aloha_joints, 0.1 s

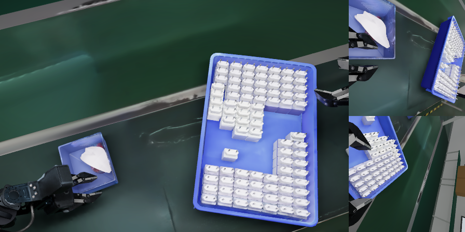R joints 21 -34 -33 -124 -10 48 56, 397 -421 213, 69 40 -61, 52 -85 3, 96. L joints -2 53 -27 -107 6 17 -61, 350 188 68, 3 -68 -73, -100 -5 0, 35. Camera 190 22 848, 33 -11 -94, -31 -95 0
[-0.034, 0.916, -0.471, -1.861, 0.097, 0.293, -1.058, 0.33, 0.369, -0.597, -0.581, -2.157, -0.172, 0.846, 0.985, 0.90]

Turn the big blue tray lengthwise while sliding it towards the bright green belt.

[-0.027, 0.945, -0.441, -1.912, 0.125, 0.327, -1.068, 0.34, 0.566, -0.557, -0.649, -2.207, -0.154, 0.689, 1.074, 0.85]
